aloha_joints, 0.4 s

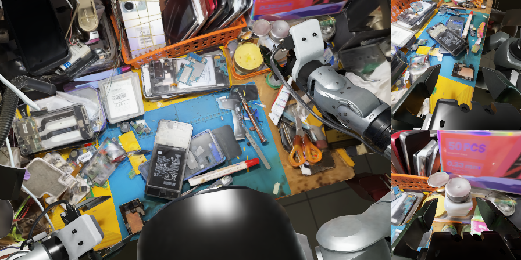R joints -39 -67 46 2 78 7 -11, 372 -221 71, 84 15 -52, 16 -99 -2, 73. L joints 55 70 24 -27 -31 -16 -50, 105 169 74, 24 -75 -61, -95 -30 0, 76. Camera 116 18 707, 18 -4 -98, -23 -97 0
[0.962, 1.229, 0.412, -0.471, -0.547, -0.279, -0.866, 0.93, -0.689, -1.176, 0.797, 0.030, 1.358, 0.124, -0.191, 0.89]

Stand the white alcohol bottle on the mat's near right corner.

[0.962, 1.229, 0.412, -0.471, -0.547, -0.279, -0.866, 0.93, -0.768, -1.068, 0.828, 0.202, 1.299, 0.159, -0.136, 0.49]
